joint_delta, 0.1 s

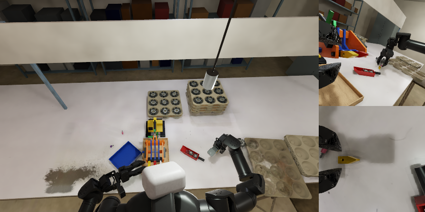R joints -28 -55 23 -75 52 -33 76, 469 -499 30, 16 -19 -97, 81 59 1, 36. L joints 35 39 15 -128 -24 -41 -31, 301 100 231, 43 -88 -20, -40 1 -92, 37. Camera -57 16 1258, 64 -3 -77, -5 -100 0

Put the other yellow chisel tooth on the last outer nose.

R493509509518514497488496
